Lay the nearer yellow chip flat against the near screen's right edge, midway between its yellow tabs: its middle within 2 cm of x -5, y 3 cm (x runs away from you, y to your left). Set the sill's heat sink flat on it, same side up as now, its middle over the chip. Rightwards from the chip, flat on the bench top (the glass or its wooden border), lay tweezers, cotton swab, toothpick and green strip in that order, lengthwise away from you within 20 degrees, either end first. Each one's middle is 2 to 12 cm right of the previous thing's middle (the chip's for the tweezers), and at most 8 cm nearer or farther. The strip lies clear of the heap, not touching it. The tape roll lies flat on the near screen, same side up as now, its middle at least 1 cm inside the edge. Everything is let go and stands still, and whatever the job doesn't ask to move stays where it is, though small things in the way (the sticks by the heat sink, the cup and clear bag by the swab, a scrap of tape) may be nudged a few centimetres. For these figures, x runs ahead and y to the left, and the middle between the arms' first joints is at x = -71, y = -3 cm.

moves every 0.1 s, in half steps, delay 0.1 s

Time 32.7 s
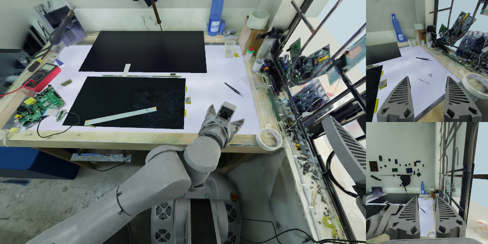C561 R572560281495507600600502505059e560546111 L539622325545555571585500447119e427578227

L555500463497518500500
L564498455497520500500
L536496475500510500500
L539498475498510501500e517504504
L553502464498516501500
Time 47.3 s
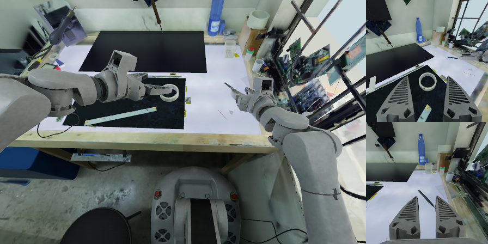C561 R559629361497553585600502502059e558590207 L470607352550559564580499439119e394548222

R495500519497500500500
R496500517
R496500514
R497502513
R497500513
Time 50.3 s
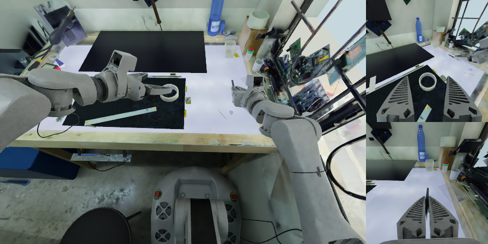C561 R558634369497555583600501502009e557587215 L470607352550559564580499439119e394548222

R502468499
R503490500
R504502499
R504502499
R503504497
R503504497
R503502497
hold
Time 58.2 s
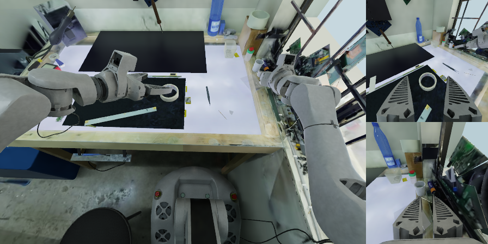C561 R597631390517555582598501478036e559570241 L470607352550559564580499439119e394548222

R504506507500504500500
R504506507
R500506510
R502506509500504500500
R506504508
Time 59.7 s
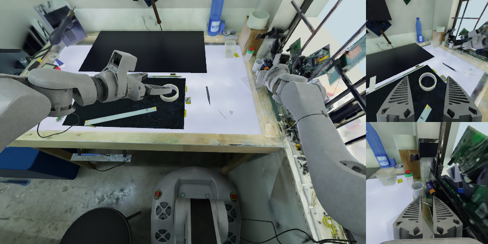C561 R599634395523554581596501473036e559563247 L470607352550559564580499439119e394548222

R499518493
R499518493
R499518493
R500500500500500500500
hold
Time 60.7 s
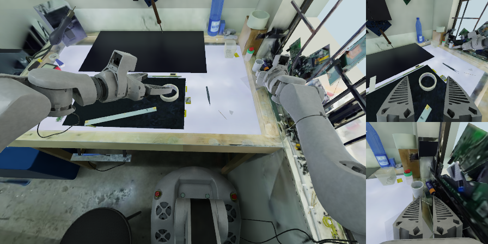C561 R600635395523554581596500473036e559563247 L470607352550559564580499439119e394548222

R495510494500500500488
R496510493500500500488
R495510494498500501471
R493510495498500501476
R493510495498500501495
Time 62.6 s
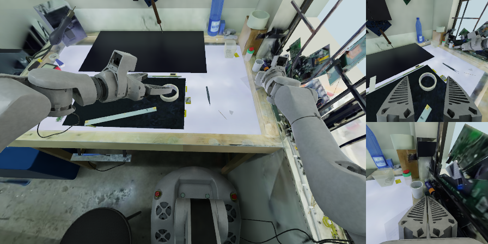C561 R600635394532552579592501462000e558563247 L470607352550559564580499439119e394548222

R492508496496474501515
R506508492497478500496
R518508490497496497487
R506506495
R503506495
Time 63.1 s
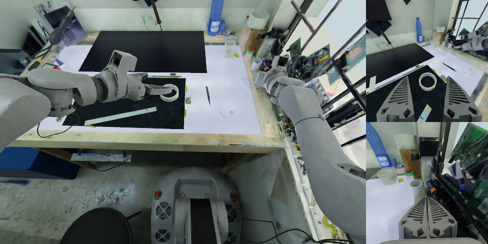C561 R598636395523553582596501472000e558564246 L470607352550559564580499439119e394548222

R503506495
R503506495
R503506495
R502506496
R502506496
R502506496
R502506496
R502506496
R502506496
R502506496
R502506496500516500500
R503506495500532500500
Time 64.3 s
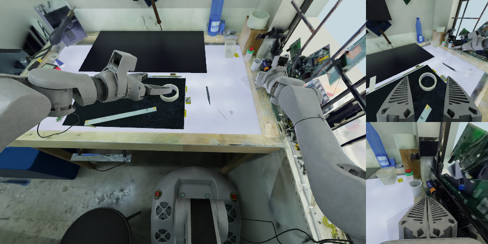C561 R599636394527553581595501468000e558564246 L469607352550559564580499439119e394548222

R495506497498506501515
R493506498497474503515
R505508493497478500496
R515508490497496497487
R503506495
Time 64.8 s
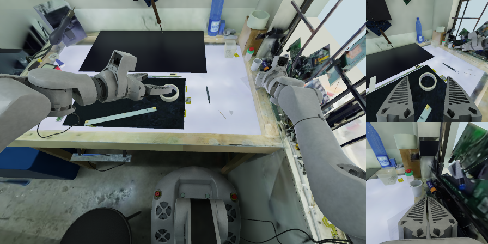C561 R598636394523553582596501472000e558565246 L469607352550559564580499439119e394548222

R503506495
R502506496
R502506496
R502506496
R502506496
R502506496
R502506496
R502506496
R502506496
R502506496
R502506496
R501494494
R501480492
R477466488
R452458483
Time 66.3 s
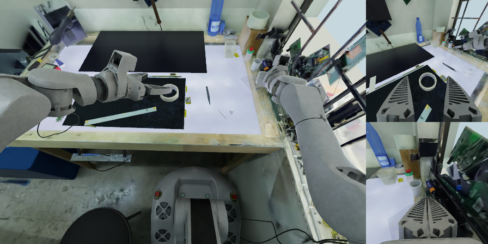C561 R597632392523554581596501472000e556567243 L469607352550559564580499439119e394548222

R434474477
R431490474
R433496475e474524462
R451496481e489520471
R468498483
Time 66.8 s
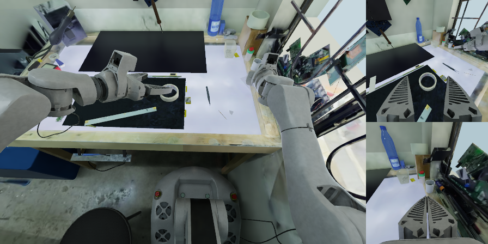C561 R581628387523554581596501472000e548571236 L469607352550559564580499439119e394548222

R469496484
R461494488
R471494490
R478496492e505512488
R483496496e511514488
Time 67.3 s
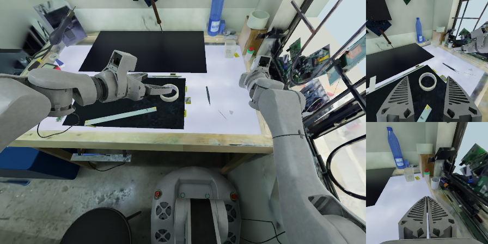C561 R572628384522554581596501473000e545573232 L469607352550559564580499439119e394548222

R498496494
R495494497
R490496498
R487496497
R487496497e512510493
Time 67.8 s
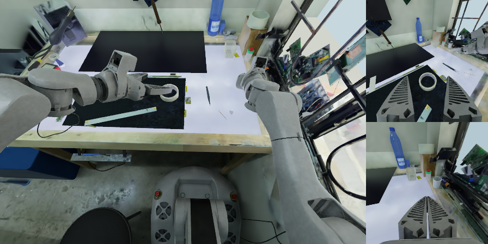C561 R571628382523554581596500472000e546575230 L469607352550559564580499439119e394548222

R489496499e515510493
R508494501
R504494502
R500494503
R500494503
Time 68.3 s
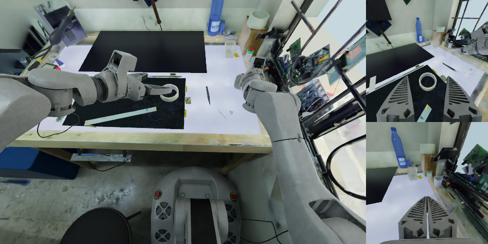C561 R570628382523554581596500472000e548576230 L469607352550559564580499439119e394548222

R500494503
R500494503
R501496502
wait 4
R476504481500494500500
R454506460501490502500
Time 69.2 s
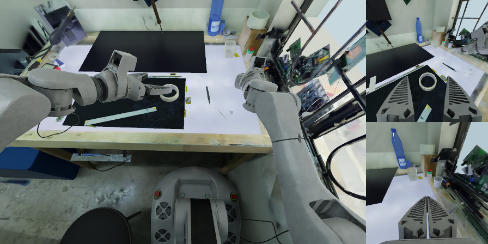C561 R568626382522553582596501474000e547577228 L469607352550559564580499439119e394548222

R445516447498488501500
R467516463497494500500
R468516464497494500500
R454512457498490501500e511524457
R448514450498490501500e513526453
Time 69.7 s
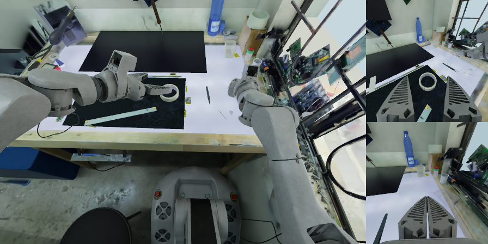C561 R555628372514553583598502482000e547582218 L469607352550559564580499439119e394548222

R478514464
R477514469497494500500
R473512470497492500500
R471512472499494498500
R477512475500496500500
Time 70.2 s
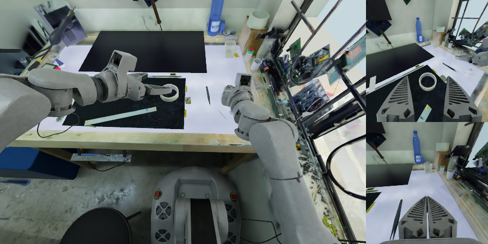C561 R548630364509554584599502488000e548586211 L469607352550559564580499439119e394548222

R485508481500496500500
R489504486e512506490
R494502492
R503506497
R502510499
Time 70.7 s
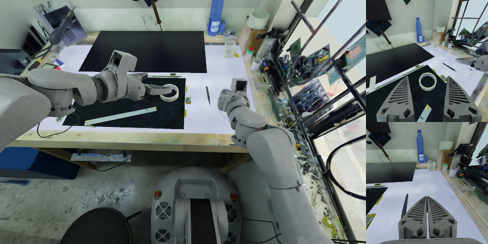C561 R545631361508554584599502489000e549587207 L469607352550559564580499439119e394548222

R500514497
R500514497
R500514497
R497512497
R499508498500498500516
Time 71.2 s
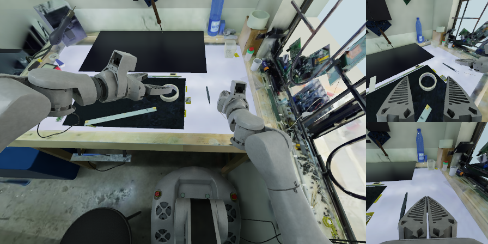C561 R545634360508554584599502489000e550588207 L469607352550559564580499439119e394548222

R500504500500498500516
R503502500499500498512
hold
hold
hold
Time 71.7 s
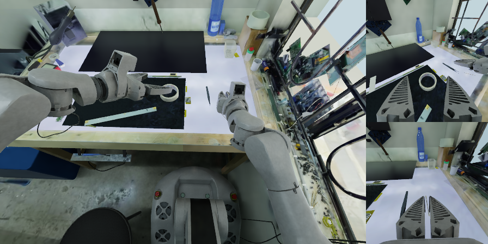C561 R544635360507554584599502490015e550588206 L469607352550559564580499439119e394548222

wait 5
R512482493500504500500
R523466484500506500500
R542472476501512502500
R558490470498516501500
R561498470498516501500
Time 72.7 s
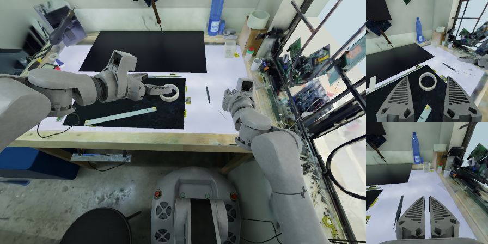C561 R553628357515554583598502482015e549588205 L469607352550559564580499439119e394548222

R561496470498518501500
R563498469498518501500
R560498472498516501500e503504485
R564502471500518500508
R567506471500518500508
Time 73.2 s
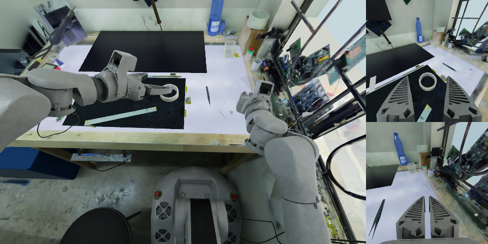C561 R570626351528554579594501466018e548588201 L469607352550559564580499439119e394548222

R562506472498518501500
R561506473501518502512
R561510473501518502511e507504489
R561512473500516500506e508504491
R537508485500510500500
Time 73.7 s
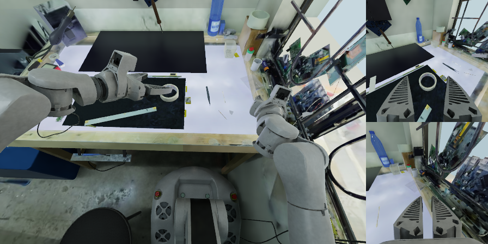C561 R587628344540554574588502452032e548589199 L469607352550559564580499439119e394548222

R530508486500508500512
R531508485500508500512
R531508485500508500506
R524506488501508502500
R521506491500506500500
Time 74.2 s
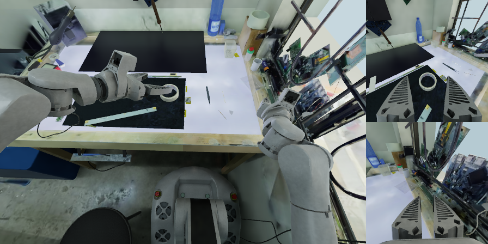C561 R594629342545554571584502446042e548589199 L469607352550559564580499439119e394548222

R516506492498504501500
R515506493498504501500
R511504494
R509502495500502500500
R509502495501504502500
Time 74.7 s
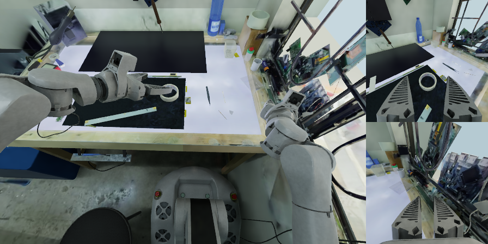C561 R597630340547554570582502443042e548589199 L469607352550559564580499439119e394548222

R509504495
R505504496
R502504496
R500504497
R500504497
R500504497
hold
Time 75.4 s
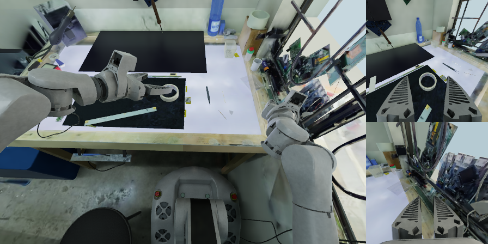C561 R598630340548554569582502442042e548589199 L469607352550559564580499439119e394548222

hold
hold
hold
R503502503500498500487
R504506505500494500487
R504508505499492498494
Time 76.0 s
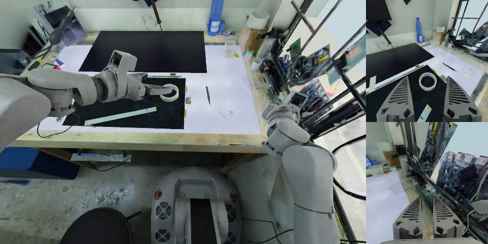C561 R599630340546554570583503444029e549589199 L469607352550559564580499439119e394548222

R505510503499492498500
R504510505499492498500
R505512503499492498500
R505512503500492500500
R505514503498492501500
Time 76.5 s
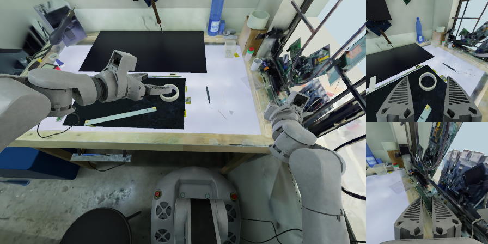C561 R600632342541554574586502450029e553591198 L469607352550559564580499439119e394548222

R505512503497494500500
R504508502
R500506500
R498506501e509502495
R498508501
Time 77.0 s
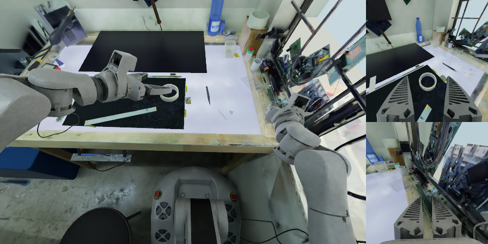C561 R600634342539555574588502452029e556591197 L469607352550559564580499439119e394548222

R499506498
R496508498
R496510498
R496510498
R496510498
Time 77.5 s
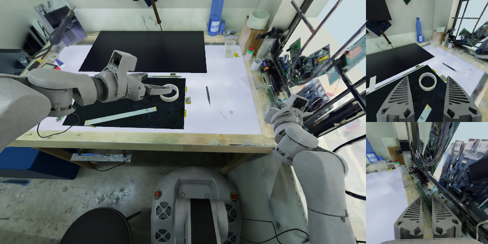C561 R601635342539554574588502452029e557591197 L469607352550559564580499439119e394548222

R500500500
R500500500500500500500
hold
hold
R499506498
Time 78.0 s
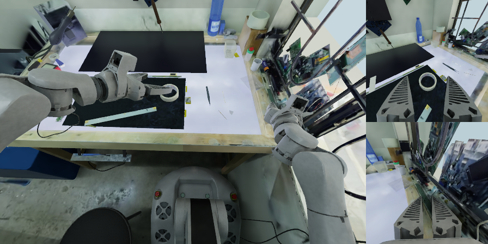C561 R600635342539554574588503452029e557591196 L469607352550559564580499439119e394548222

R497510497
R499508496500500500493
R498506494499500498493
R498506494497500500483
R501506494497500500486
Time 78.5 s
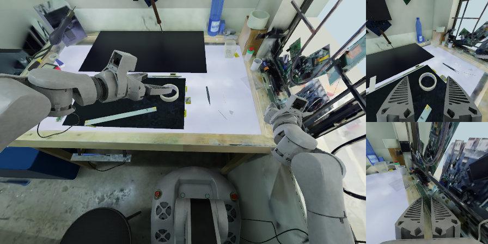C561 R600636342539554575588503452015e557592196 L469607352550559564580499439119e394548222

R502506496499500498494
R500506497
R499506496
R499506496
R499506496497500500505
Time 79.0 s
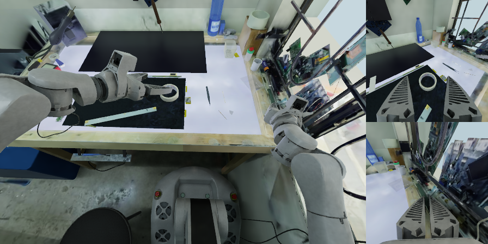C561 R600636342539553575588503452012e557592196 L469607352550559564580499439119e394548222

R499506496
R497506497
R499506498
R499506498
R499506498
R499506498
R499506498
R489506496
R479506494
R455506490497496500500
R439508488498492501500
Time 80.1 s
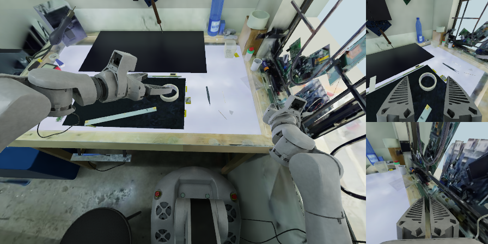C561 R596635341539554575588503452012e555591195 L469607352550559564580499439119e394548222

R440508487500490500500
R449508488499490498500
R455508490497490500500
R464508491497492500500
R470504491498492501500
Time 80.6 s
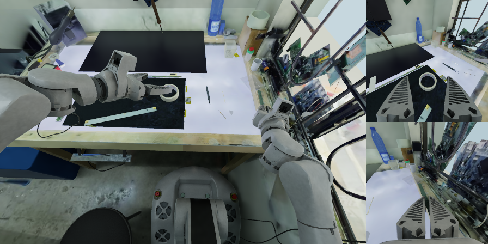C561 R585635340534553578591503458011e554592191 L469607352550559564580499439119e394548222

R474502493498490501500
R478502495497492500500
R481502495499494498500
R482500497
R485498497500494500500
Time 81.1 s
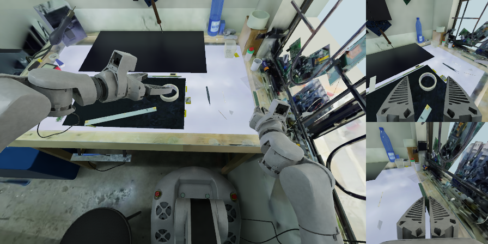C561 R581635339530554579593502463011e555592189 L469607352550559564580499439119e394548222

R487498497
R486500496498496501500
R486498499
R490498500500498500518
R493500501500498500518
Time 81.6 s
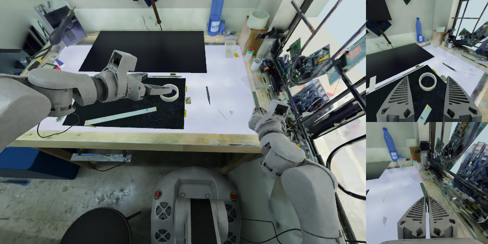C561 R579635338528554579594502465015e556592188 L469607352550559564580499439119e394548222

R496500501500498500509
hold
hold
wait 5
R481482492500496500500
R463462484500490500500
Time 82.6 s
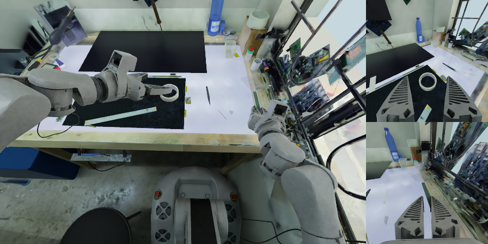C561 R577634338526554580595502468023e556592187 L469607352550559564580499439119e394548222

R449466480500486500500
R439478480500482500500
R434486479499482498500
R463492487499490498500
R461498488500488500516
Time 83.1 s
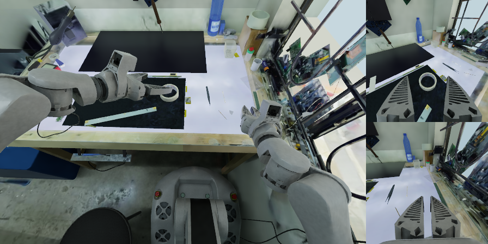C561 R563628333515555582598502480023e558593183 L469607352550559564580499439119e394548222

R443500485500484500516
R438502481499482498508
R464502488499488498500
R471504490500492500522
R467506491500492500522
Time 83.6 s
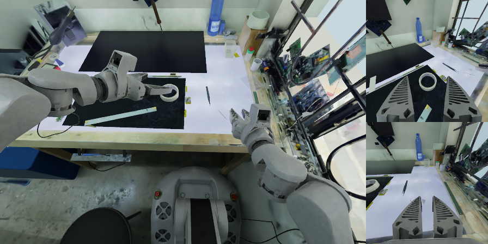C561 R550628330505555583600502493048e560593180 L469607352550559564580499439119e394548222

R470506491502492499511
R478504495502492499500
R486502496
R490500498502496499500
R492500499
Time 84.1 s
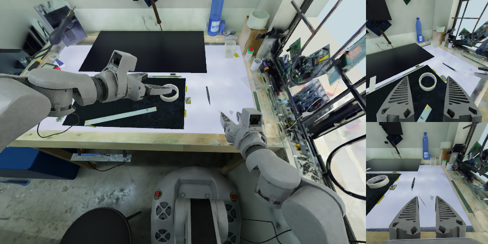C561 R543630328499555583600502500058e561593178 L469607352550559564580499439119e394548222

R494498499502498499500
R496500501
R496500501500498500500
R496500501
R497498500502498499500
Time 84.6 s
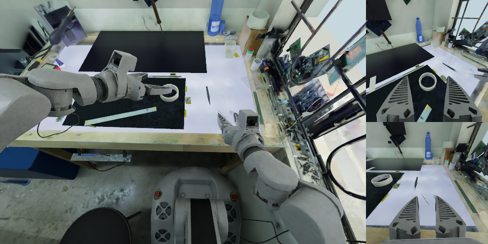C561 R541630327497555583600502502058e562593177 L469607352550559564580499439119e394548222

hold
R503498503
R504496505
R503496503
R503496503
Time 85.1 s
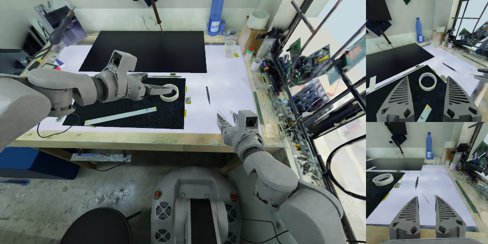C561 R541631327497555584600502503058e563593177 L469607352550559564580499439119e394548222

R503498503
hold
hold
hold
R501502504500500500477
R499504508500500500477
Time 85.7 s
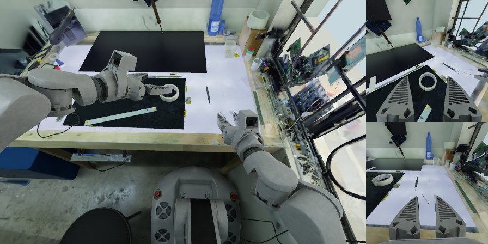C561 R541631327497555584600502502045e563593177 L469607352550559564580499439119e394548222

R498504510500500500491
R498502510
R496502511
R497504513
R498502510
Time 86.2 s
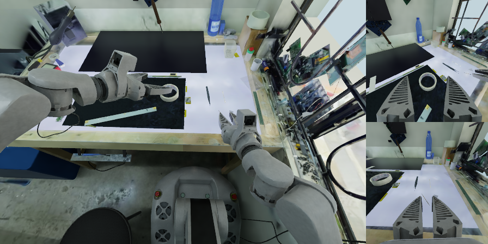C561 R540633329497555583600501502034e562593179 L469607352550559564580499439119e394548222

R498502510501500502485
R496504511501500502485
R498504510500500500494
R498504510
R498504510
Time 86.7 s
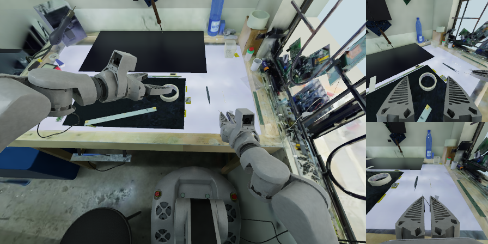C561 R540634331497555583600502502019e562593180 L469607352550559564580499439119e394548222

R497504505
R498504501
R500506500
R500508497
R499512496
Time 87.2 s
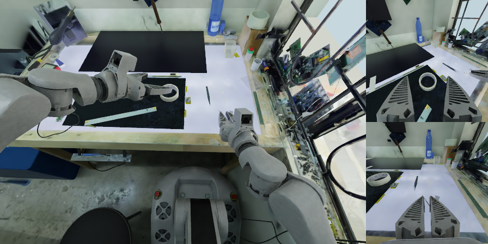C561 R540635332497555584600502502019e562593181 L469607352550559564580499439119e394548222

R499514496
R501514494
R500500500
R500500500500500500500
hold
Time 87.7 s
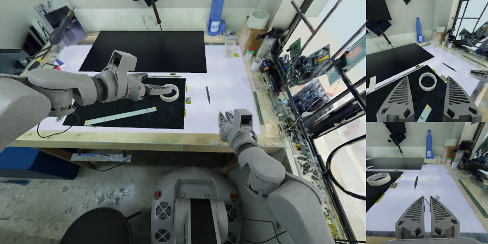C561 R540635332497554584600502502019e562593180 L469607352550559564580499439119e394548222

hold
R501510494
R501514492
R499510493500500500494
R501510492499500498494
